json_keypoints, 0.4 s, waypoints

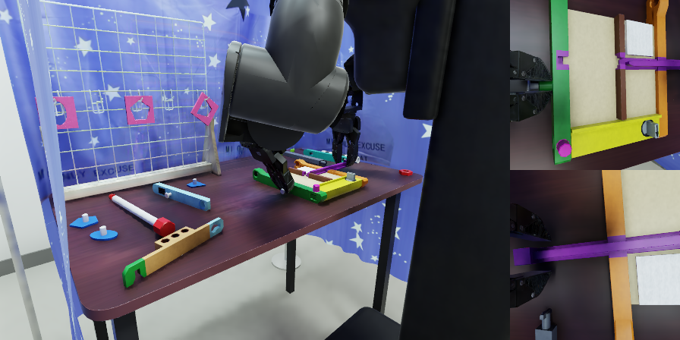R 250 -239 36, 3 -8 -100, 100 -5 4, 41. L 200 77 26, -1 -51 -86, -100 1 0, 15. Camera -332 594 281, 76 -59 -27, -61 -79 -1
{"right": {"points": [246.5, -229.2, 155.6, 219.8, -237.6, 35.0, 280.5, -240.9, 37.2]}, "left": {"points": [201.6, 138.5, 129.5, 183.0, 77.6, 26.3, 218.0, 77.1, 26.2]}}

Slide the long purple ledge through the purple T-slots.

{"right": {"points": [245.5, -229.2, 155.6, 216.8, -238.0, 35.2, 279.7, -241.1, 36.9]}, "left": {"points": [202.7, 140.1, 130.4, 192.5, 79.9, 26.7, 212.5, 79.8, 26.7]}}
